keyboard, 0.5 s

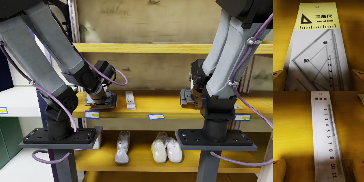R 265 266 672, 19 61 77, 98 -8 -18, 79. L -150 266 655, -3 62 78, 100 5 0, 73. Camera 282, 0 31 95, 100 0 0

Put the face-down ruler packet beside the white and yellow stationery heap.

R> f2 s2 x40 L> x6
